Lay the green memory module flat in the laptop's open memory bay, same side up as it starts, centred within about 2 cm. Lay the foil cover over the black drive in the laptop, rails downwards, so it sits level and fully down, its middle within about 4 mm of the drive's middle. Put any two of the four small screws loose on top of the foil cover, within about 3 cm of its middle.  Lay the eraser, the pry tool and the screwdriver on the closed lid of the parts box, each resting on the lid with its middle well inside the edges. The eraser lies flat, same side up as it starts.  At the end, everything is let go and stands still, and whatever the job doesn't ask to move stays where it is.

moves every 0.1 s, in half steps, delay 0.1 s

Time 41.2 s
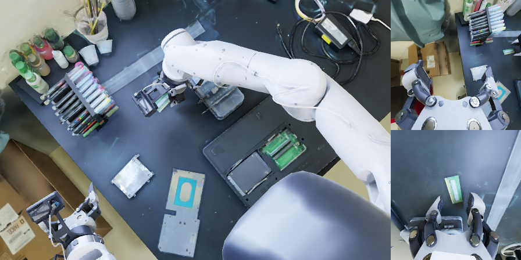C578 R478813346478596484441500581057e553716322 L424764272455559567583499556121e499758175

hold
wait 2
R498504499
R497510501
R496514498500500500494
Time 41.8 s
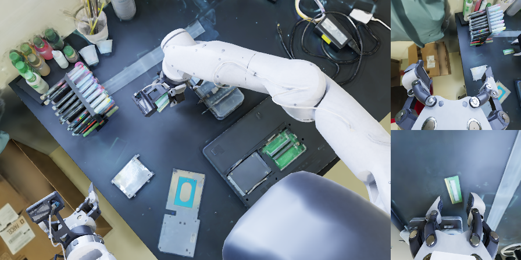C578 R477813346477596484441499581057e552716321 L424764272455559567583499556121e499758175

R497516496500498500494
R500512496
R501510498
R501508498
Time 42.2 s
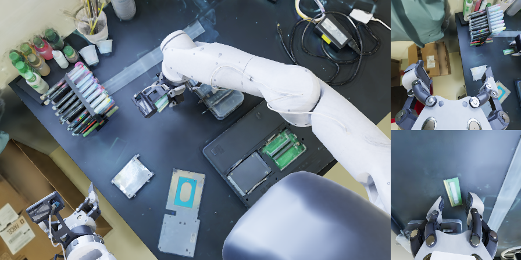C578 R477815346477596484440499580052e551718319 L424764272455559567583499556121e499758175

R501508498
R501508498
R501508498
R500500500
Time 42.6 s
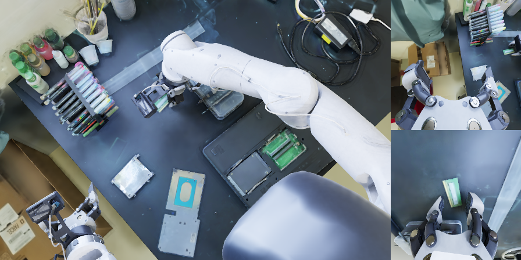C578 R476816346477596484440499580052e550718319 L424764272455559567583499556121e499758175

hold
hold
hold
R500500500500500500461
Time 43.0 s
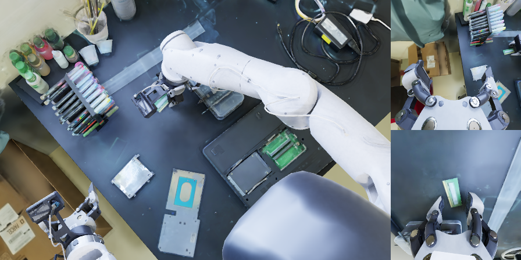C578 R477816346477596484440499580052e550718318 L424764272455559567583499556121e499758175

R500500500500500500461
R499502502500500500473
R502504501500500500488
R503504499
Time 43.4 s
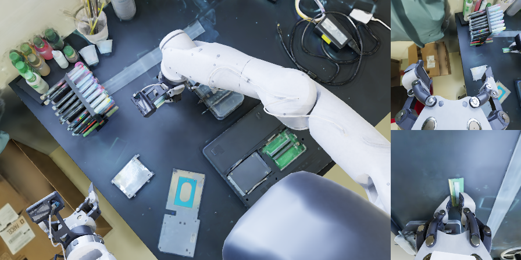C578 R476815346477596484440499580016e549718318 L424764272455559567583499556121e499758175

R503504499
R503504499
R503504499
R505484498
R509464496
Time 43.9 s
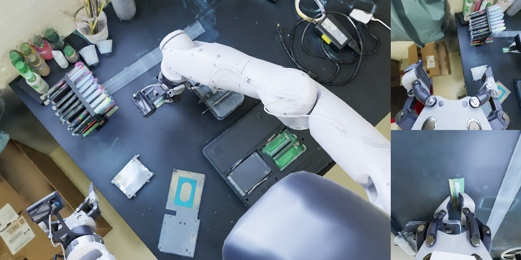C578 R477815345478596484440499580014e552717321 L424764272455559567583499556121e499758175

R522438493
R533424493
R524450497
R508478502
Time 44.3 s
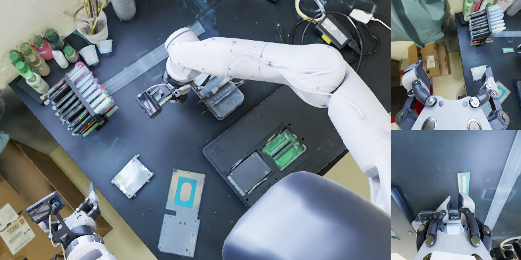C578 R482805344478596484440499580014e561711329 L424764272455559567583499556121e499758175

R497494501
R496494500
R496494503
R496496503
R497496501
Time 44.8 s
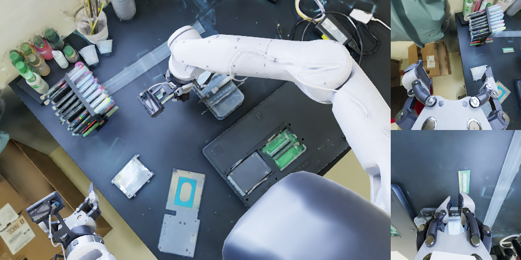C578 R482804344477596484440499580014e563710330 L424764272455559567583499556121e499758175

hold
hold
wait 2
R497504501500514500505
R495506502499528497505
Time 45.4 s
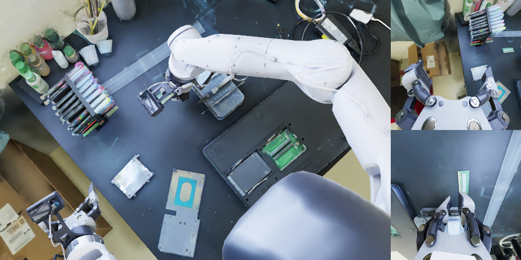C578 R481804344477596484442499581014e563710330 L424764272455559567583499556121e499758175

R493514501498554495518
R487520500499574493515
R488524493498582492524
R487524491497582494517
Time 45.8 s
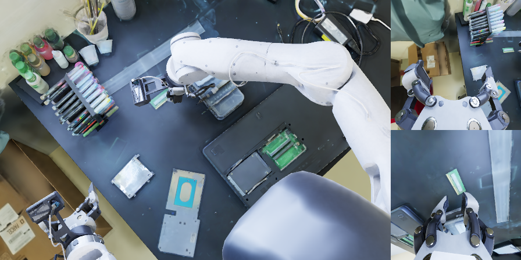C578 R479806346475597496483500598034e563712329 L424764272455559567583499556121e499758175

R485524490497582494525
R484524491497582494517e471542469
R482522491497582494524e463544460
R482524488495582493516
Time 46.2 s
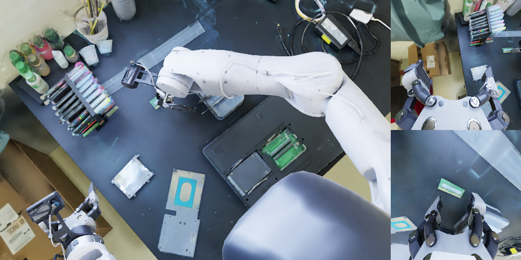C578 R476810348482598511550500586066e558718324 L424764272455559567583499556121e499758175

R484520487496560495515
R488514489497538496508
R497510494498518499500
R498506495
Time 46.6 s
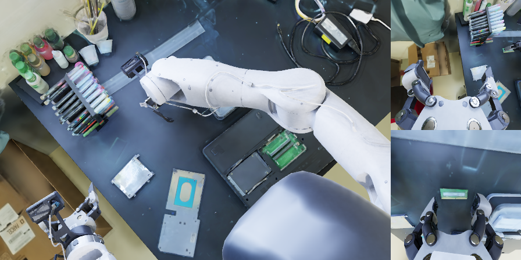C578 R474812347489598514575500566081e552722319 L424764272455559567583499556121e499758175

R500504496
R501504498
R501504498
hold
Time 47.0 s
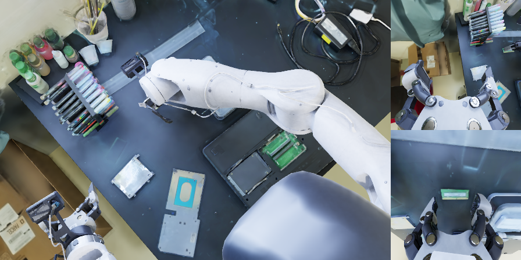C578 R474813346489598513575500566082e552722318 L424764272455559567583499556121e499758175

hold
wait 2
R500506500
R500512500
R500510500
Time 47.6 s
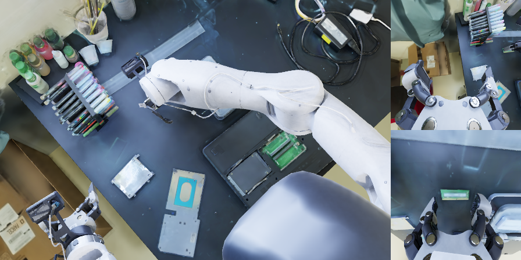C578 R474814346489598513575500566082e551722317 L424764272455559567583499556121e499758175

R500510500501500498494
R499512502501500498494
R500510500
R500506500
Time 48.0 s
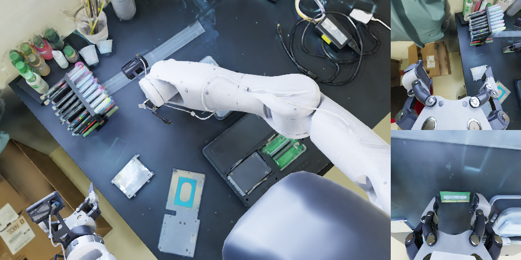C578 R474816346489599513575499566077e550723316 L424764272455559567583499556121e499758175

R500504500
R502506501
R502508501
R502506501
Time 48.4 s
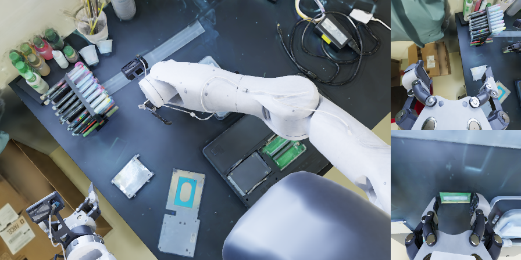C578 R473816346489598513575499566076e549723315 L424764272455559567583499556121e499758175

R500500500
hold
hold
hold
R502500501500500500475
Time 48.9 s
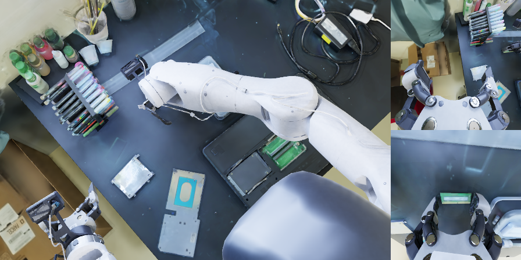C578 R473816346489598513575499566076e549723315 L424764272455559567583499556121e499758175

R502500501500500500475
R504502502500500500483
R504502502500500500488
R504502502500500500488
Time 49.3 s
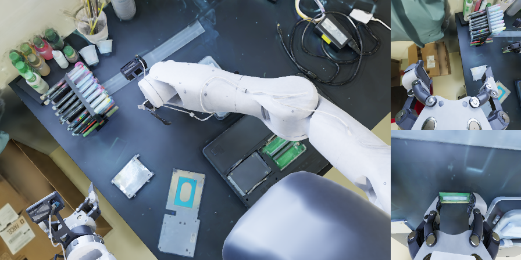C578 R473816346489598513575500566064e549723315 L424764272455559567583499556121e499758175

R504502502500500500488
R504482500
R507462499
R519438494
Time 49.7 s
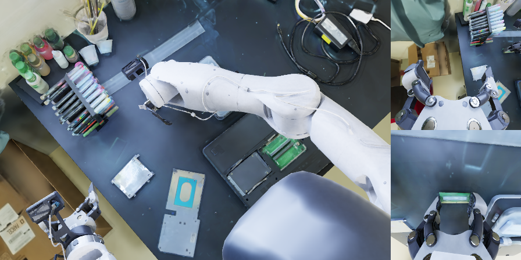C578 R474814345490599513575499566064e553722318 L424764272455559567583499556121e499758175

R531426489
R522452496
R505480503
R497494501
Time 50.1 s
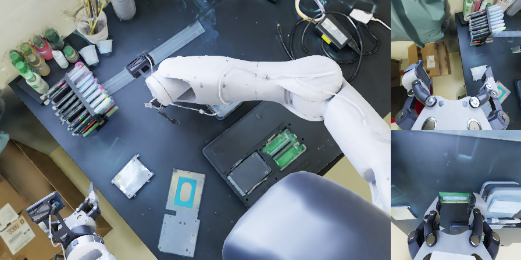C578 R479805344489599513575500566064e560719325 L424764272455559567583499556121e499758175

R496494500
R496494500
R496494500
R497496501
hold
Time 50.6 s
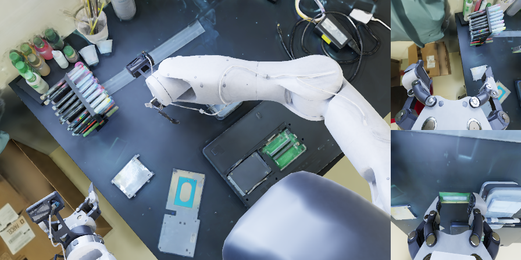C578 R478805344489598513575500566064e560719325 L424764272455559567583499556121e499758175

hold
R498498499500500500491
hold
hold
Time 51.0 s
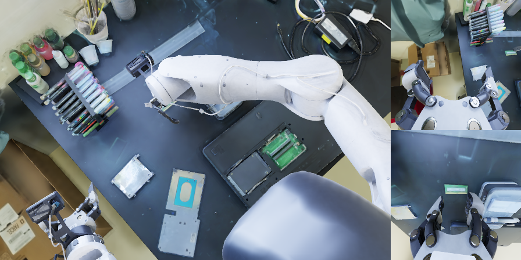C578 R478805344489598513575500566052e560719325 L424764272455559567583499556121e499758175

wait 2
R500504500500486500500
R502506501500472500500
R506510506502444501500
R507514508501422503500
